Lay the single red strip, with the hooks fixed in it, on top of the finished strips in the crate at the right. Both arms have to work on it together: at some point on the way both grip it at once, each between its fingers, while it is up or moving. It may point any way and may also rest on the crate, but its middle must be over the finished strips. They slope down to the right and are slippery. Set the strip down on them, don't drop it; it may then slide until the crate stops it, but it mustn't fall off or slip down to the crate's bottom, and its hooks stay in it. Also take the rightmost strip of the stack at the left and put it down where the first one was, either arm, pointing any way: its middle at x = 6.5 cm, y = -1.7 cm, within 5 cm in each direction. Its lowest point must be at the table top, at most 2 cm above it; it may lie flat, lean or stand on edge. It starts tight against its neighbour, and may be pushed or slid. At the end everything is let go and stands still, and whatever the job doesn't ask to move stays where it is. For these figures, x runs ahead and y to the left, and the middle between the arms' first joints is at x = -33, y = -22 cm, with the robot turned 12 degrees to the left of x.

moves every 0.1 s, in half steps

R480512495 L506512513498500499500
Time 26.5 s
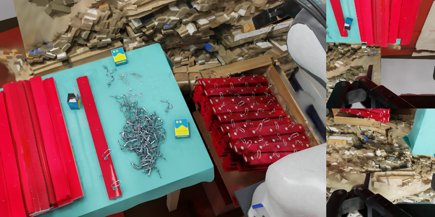C562 R564646384484588545407502464087e603605239 L395645322483587547407501464087e461605186

R461524491 L510524525494500498500
R436538484498500499500 L518538540492500497500
R417544482 L523546555491500497500
R415546483499502502500 L529548561491500495500
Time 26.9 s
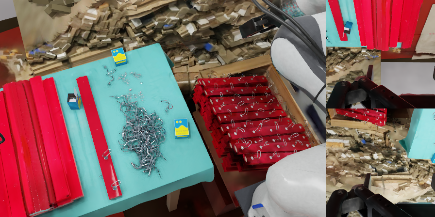C562 R556652382485589544407502463087e603604240 L396650325483589543406499465087e460602189

R412548484 L532550566491500495495
R414548485499502502500 L534552571492500493495
R412550484497502501500 L534552571490500492500
R434536489 L528538559492500493500
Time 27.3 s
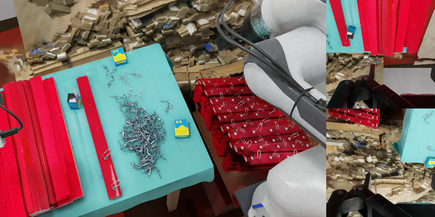C562 R544659379486589542407502464087e603602242 L400659332485591539406499465082e456594197

R432536489499502502494 L528536561492500493500
R427538489499502504494 L528534565494498494500
R416544485 L532538571492498493500
R432536489 L528530561494498494500
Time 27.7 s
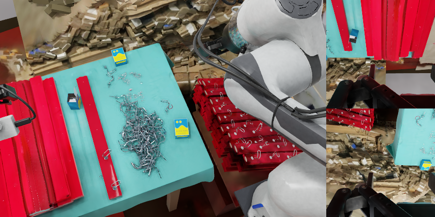C562 R535664376486590542407502464081e602599245 L403665338486593535406498466082e453589205

R430538488499502502500 L529532563492498493500
R426540487497502501500 L529536567492498493500
R415546483 L534542573492500493500
R433536487 L529532563494500494500
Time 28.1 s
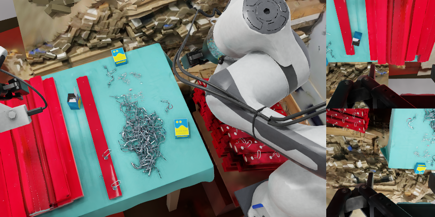C562 R525671374487590541407503465081e599595249 L406671345487594530406498466082e450583214

R428538488 L528536565494498492493
R424538488497502503500 L529536569493498491493
R412542484 L534542573492498493495
R426532487 L529532563494498494500
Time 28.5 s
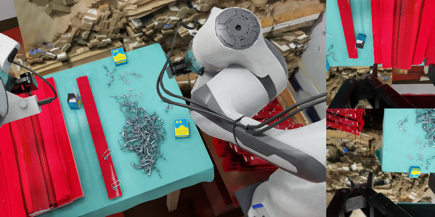C562 R517677371488590541406503465081e595591254 L409677351489596526406498467075e447580225

R422534487494502504495 L529538567492498493500
R415536487494502504495 L531540570492498493500
R405540486494502504500 L533544575492498493500
R423532490 L529536563494498494500
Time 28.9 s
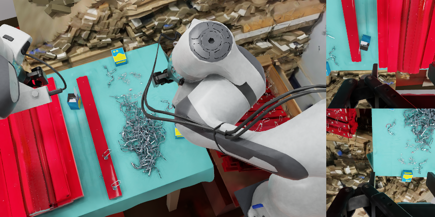C562 R507683368487591539406502465076e590586260 L412684357491597522406498467075e444578236

R422534492 L530538566494498494500
R421536496 L529540567494498494500
R413540495497504501500 L533546575492498493500
R430532499 L529536563494498494500
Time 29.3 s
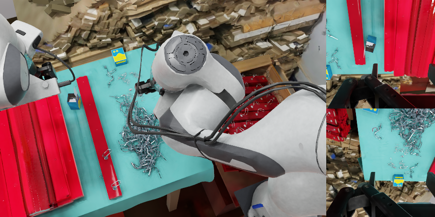C562 R497689365487592538406501466076e583583266 L415690364493598517406499467075e441577246

R426534499 L527540567493500495493
R422536500497502501500 L529542569493500495493
R412542497 L531546574491498495495
R429532498 L525538562493498495500
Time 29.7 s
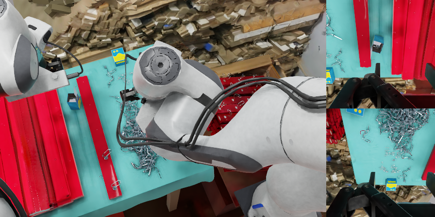C562 R487695363488592537406501466076e575581273 L419696370495599513405500467068e439578257

R425534497496502501495 L524540564492498497500
R418536497496502501495 L524544566492500497500
R409540494 L526548571490500499500
R423530496 L522536559492500499500
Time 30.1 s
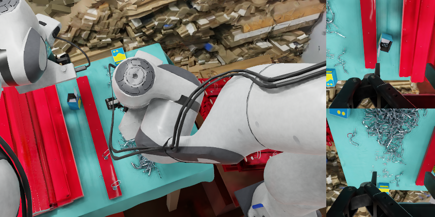C562 R478701361490592537406503467071e567580282 L422703377497599510405501468069e436580268

R422532494494502504500 L522542559490500499500
R423534496494502504500 L522544559490498499500
R433526498494502504500 L517532548492498499500
R436512496494502506500 L520538552490500499500
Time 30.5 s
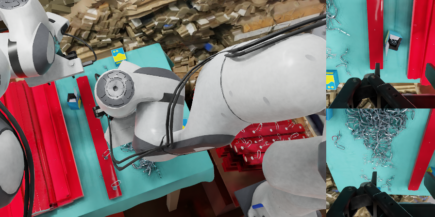C562 R469707359490593536406503466071e561580293 L424709383499600507405501468069e434584277

R445508500492502506500e468508531 L514524539492500499500
R459504503495502502500e465510496 L510514531493500502500
R473502505 L507506524
R463522502 L511518529495498502494
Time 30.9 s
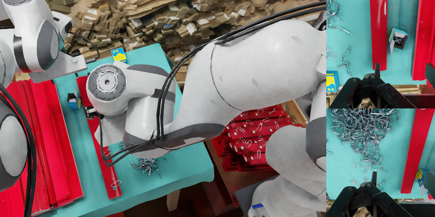C562 R464708357488594531405498468071e558581298 L425712386500600505405501468068e433587282

R447540500503500497500 L518534540492498499494
R430554501 L523550550490500499500
R443550512508500494500 L520544547492500499500
R446558515510500495500 L518546546494500500500
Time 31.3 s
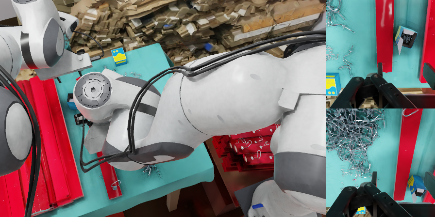C562 R457714354488595529405498468071e548585292 L428718390501600502405501468063e432590288

R450558516510498497500 L515542541
R449554514507498498500 L512538538
R452548515 L511532536
R457538515 L510526533
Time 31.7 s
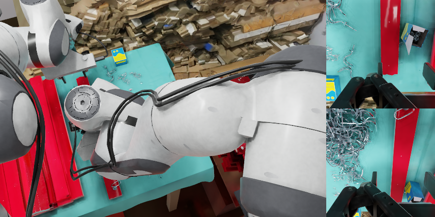C562 R452721353490594531405500469071e539590288 L429724393502600500405501468063e432594294

R463532515 L508522530
R468528514 L507518530
R471526511 L505516527
R473524512 L503514527
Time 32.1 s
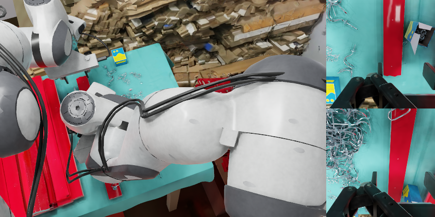C562 R449725353490594532405501469071e535593287 L430727395502600499405501468063e432596296

R473522510 L504514525
R475522510 L504514525
R475520510 L504512525
R477516511 L503508522
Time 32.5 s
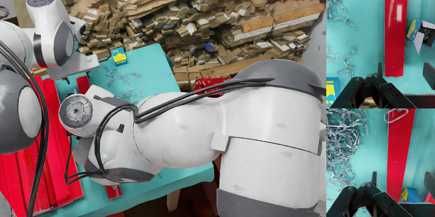C562 R448728353490594532405501469071e533595287 L431729396502600499405501468063e431597298

R479510512 L501504522
R481508512 L500502519
R481504510 L500500519
R483504511 L500500519
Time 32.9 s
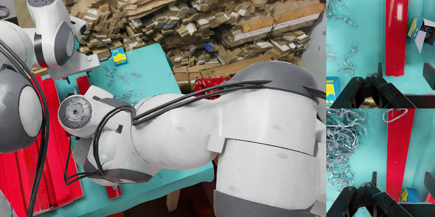C562 R448728353490594532405501469071e532596287 L431729397501600499405501468063e431598298

R484504509 L501500515
R486504510 L500502511
R491504507 L498502506
R495504502
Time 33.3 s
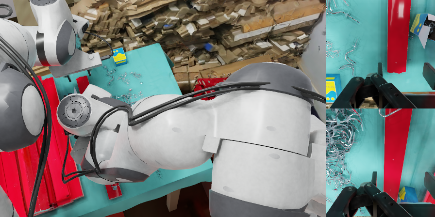C562 R446729354489594533405500468071e531596287 L431729398500600500405500468063e432599299

hold
hold
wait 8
R503516503 L499520502
R504536508 L501540504
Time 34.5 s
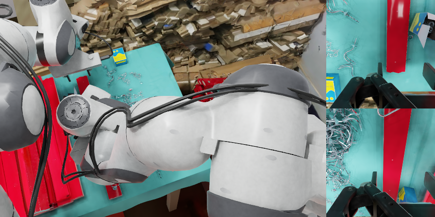C562 R446730354489594533405500468071e530597287 L431730399500600500405500468063e432599300

R505554510 L500560506
R506568513 L499574508
R504568512 L499572508
R501560509 L499562510
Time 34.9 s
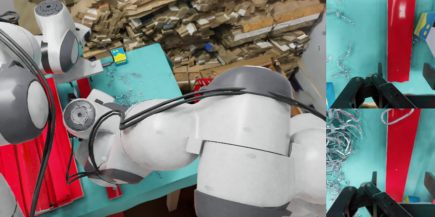C562 R447737355489594532405500468071e526601288 L431739398500600500405500468063e431603304

R497548508 L499548510
R494538506 L499536510
R492530506 L499526510
R492524506 L499522508
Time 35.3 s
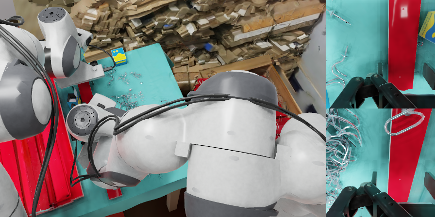C562 R447743355489594532405500468071e523604289 L431744399501600500405500468063e431606306

R492518504 L499516508
R492512504 L500510506
R492508504 L500506506
R494506504 L500504506
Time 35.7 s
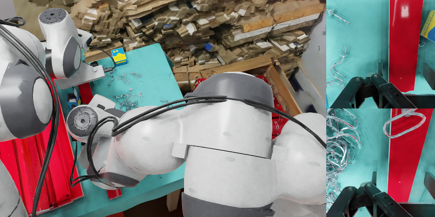C562 R447744356489594532405500468071e522605289 L431745399501600500405500468063e431607307

R494506504 L498504506
R495506502 L498506506
R497506503500498500460 L499506504499498502460
R497506503500500500460 L499504502499498502460
R499504502500500500460 L501502503500498500460
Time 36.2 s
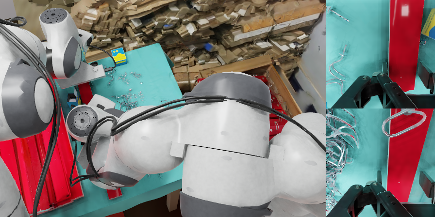C562 R446744356489594532405500468054e521605289 L431746400500600500405500468045e431608308

R499502502500500500460 L502500501500500500460
R498500499500500500460 L500500500500500500460
R499498497500500500461 L500500500500500500460
R499498497500500500460 L500500500500500500460
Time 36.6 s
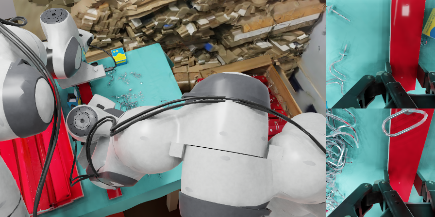C562 R446745356489594532405500468040e521605289 L431746400500600500405500468040e431608308

R499498497500500500460
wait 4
R501478498 L500480500
R501458498 L500458500
R504418499 L504420501
R510382497 L509382499
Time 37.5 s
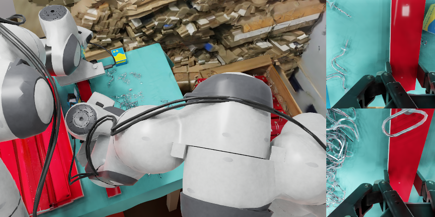C562 R446741358489593534405500468040e523604288 L430742401499600501405500468040e431606306

R523354495e595414482 L522358497
R539342492e614404489 L537348492
R551364488 L548368489
R558394486494496498490 L553394487496498494490
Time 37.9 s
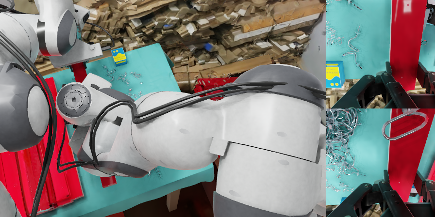C562 R446720360488593535405499469040e533595286 L431722404497600502405498468040e433599299

R550438484493496495490 L546438484496498494490
R540470482495498496490 L538470482494498492490
R531490483495498496490 L529490483494500492490
R524498485 L522494485496500492490
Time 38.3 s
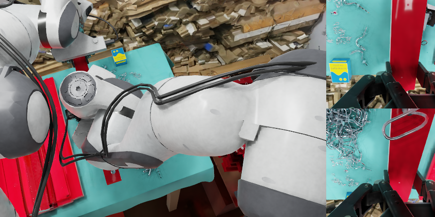C562 R449714360488593533405499468040e540590287 L434717404497600501405497467040e435596297

R522498486 L520494486496500492490
R522498486 L520494486496500492490
R517498487 L519494488496502492490
R512498489 L514492490
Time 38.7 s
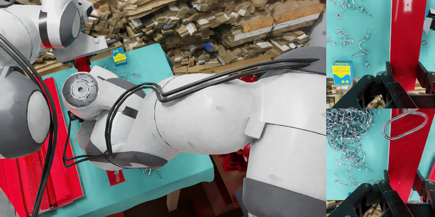C562 R452714359489594533406500467040e541589287 L436717402499600500406499467040e435596297

R505498493 L506492494
L501490496
L498492499
L498494499
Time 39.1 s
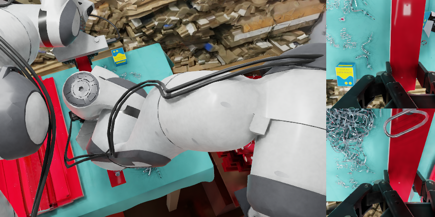C562 R452714358489594532406500467040e542588288 L437716402501600499405500467040e435596296

hold
L496502499
L496502501
L496502501
L496502501
L497502501
L497502501
L497502501
L497502501
L497502501502500501540
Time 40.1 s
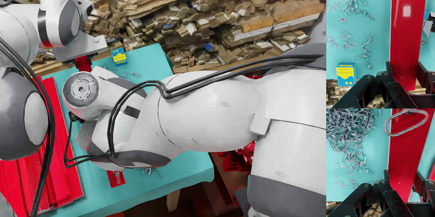C562 R452714358489594532406500467040e542588288 L437716402501600499405500468040e434596296

L497502501502500501540
L497502501501500503540
L499502497499498502539
R501502503 L499502496499496502530
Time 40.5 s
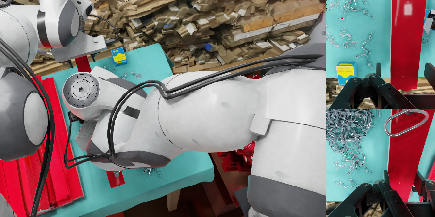C562 R452714358489594532406500467040e542588288 L437716402501600500405501469071e434595296

R501502503 L499502496499496502520
R501502503 L499502497499496502511
R501502503
R501502503
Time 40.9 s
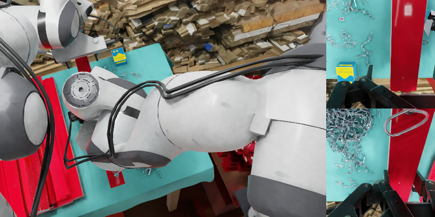C562 R452714358489594532406500467040e542588288 L437716402501600500405501468087e434595296

R501502503
R501502503
R501502503
R503502503
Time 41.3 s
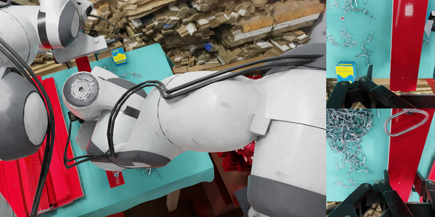C562 R452714358489594532405500467040e542588288 L437716402501600500406501467087e434595296

R503502503
R503502503
R519504511500506500490 L498490499
R538504520500512500490 L498480499
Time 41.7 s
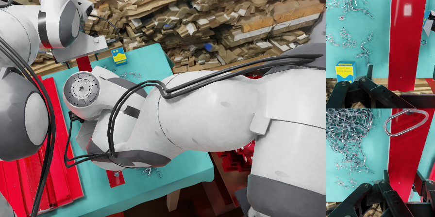C562 R453714358489594532405500468040e542588288 L437716402500600500406500467087e435595296

R563504531497520501490 L498470493
R580502537497524501490 L498464489
R580500532497524503490 L500466483
R582500525494524504490 L500472470494500500494
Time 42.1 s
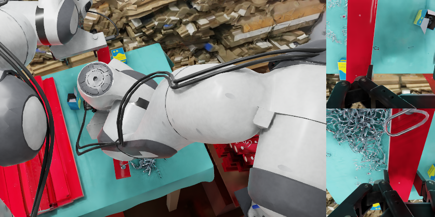C562 R463715366494594533402500481040e544587289 L436711402500600502406500467086e435593293

R586500522494524506490 L499482460491500497494
R590502521494524506490 L500488451489500496495
R568502511494516504490e541480516 L501492460491500495500
R569504509492518504490e537482515 L503498456491500495494
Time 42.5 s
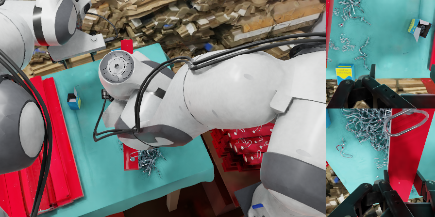C562 R475716372496595532400498493040e549585291 L436709397499600499406498467080e435591290

R570504512492520504490 L503504450490500492494
R581506518494524504490 L503508444488500492500
R562506509494518504490 L503506455490500492500
R564508510494520506490 L506504453491500490494
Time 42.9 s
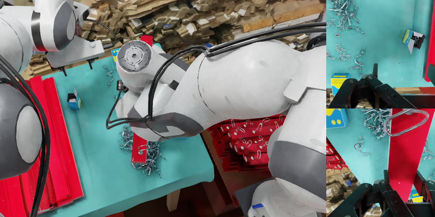C562 R486716376499595531400498504040e552583292 L435711391499600495406497467074e435590288

R569508514494522506490 L506504451491502490494
R580510520492524506490 L507506445491502488500
R562510511494518504490 L507504456493502489500
R564510512494520504490 L508504454493502489495
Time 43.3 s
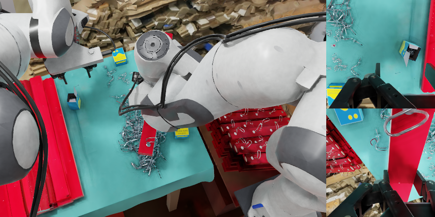C562 R497716381501596529401496515040e555582294 L435712385500600491406497466068e436588286

R567510515494522504490 L508504452493502489495
R577510521494524504490 L510506448491504488500
R560510515495518502490 L508502458493504489500
R564512516495518502490 L508502458493504489494
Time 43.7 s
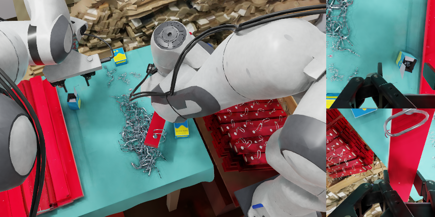C562 R507717386503596526404495527040e557581295 L435714378501599489406497466062e436587283

R568512517494520504490 L510502455491502488494
R581514524494524504490 L510504448491502488495
R564512516495518502490 L508502458493502489500
R566518517495518502490 L509502456493502489494
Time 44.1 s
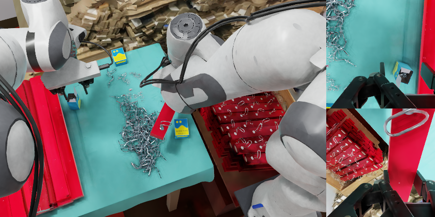C562 R517717390504597524408495538040e558581297 L435715372502599485406497466057e436586281

R571520521493520502490 L510502455493504489494
R584524527492526504490 L510504448491504488495
R565520521494522504490 L510502459493504489500
R565526521494522504490 L509502456493502489495
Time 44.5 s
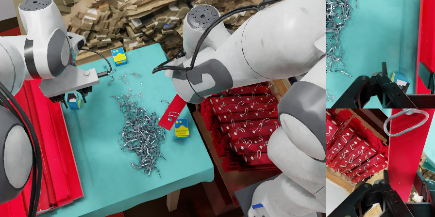C562 R528719395506598521413495549040e560580302 L434717366503598482406497466051e436585279

R565530521494524504490 L510502455491502488494
R574536524495526502490 L509502450491502488495
R556530515495520502490 L509500461493502489500
R554534517494520504490 L510500459493502489494
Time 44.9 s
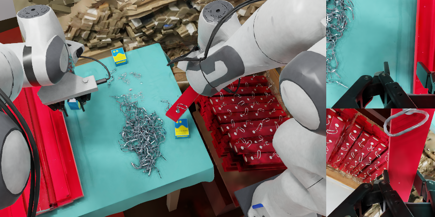C562 R539723399508598519420495560040e562580309 L434719360504598479406497466045e436584277

R555536519494524504490 L509500456493502489494
R565540527494528504490 L509502450491502488500
R555530526497522503490e479514537 L509500461493502489500
R560536529495522502490 L509500461493502489494
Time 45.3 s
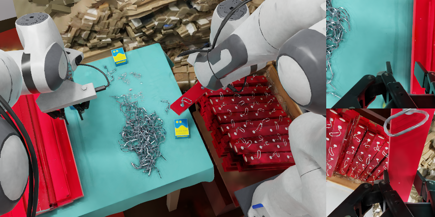C562 R548728402507599515429495570040e563582315 L434720354505597476406496465039e436583275

R563542531493518502490 L511500457493502489494
R570552535492518499490 L509500450491502488500
R555542530494512498490 L509498461493502489500
R555548530492508497490 L508498460494502487495
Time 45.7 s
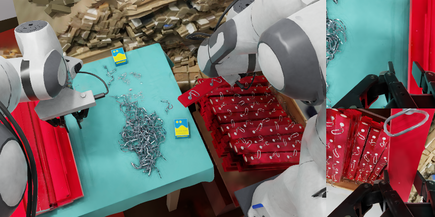C562 R557734405506599510437496578040e559585322 L434722348506596473406496465033e436582273

R553554531492506499490 L508498458494502487495
R558562533489506502490 L508500452494502487500
R547550529491504501490 L509498463493502489500
R547554529489504502490 L509498461493502489494
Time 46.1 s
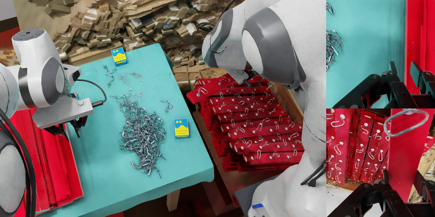C562 R566742409505600506441498581040e556590331 L434723342507595470406496465027e436582272

R541560527488504504490 L510500459493502489494
R545570529485506507490e461564575 L510502455494502487495
R534556525487504506490e457558557 L510498465496502488500
R535562527488504504490 L509498463496502488494
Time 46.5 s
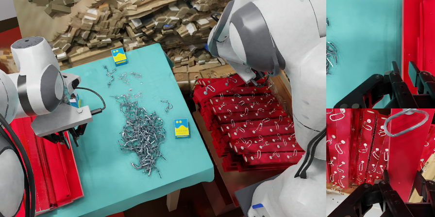C562 R574750411502600501446500584040e553596340 L434725335508594467406496466022e436581270

R534568531488504504490 L509498461493502489494
R540576531487504506490 L510500455493502489494
R533562526490502505490e461574556 L510498465495502490500
R533566526489504507490e456584554 L510498465496502488494
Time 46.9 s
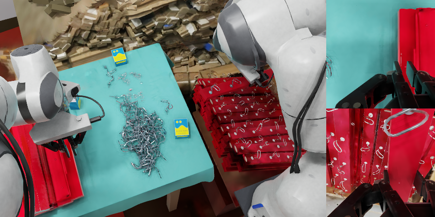C562 R580759413500600496450504586040e550605349 L434726329509593464406496466015e437581269

R531572528489504507490 L509498463494500487494
R534580531490504505490 L509500456494500487500
R528564529492502504490e461590544 L509498467496500488500
R531568528492502506490e465596545 L509498467496502488496
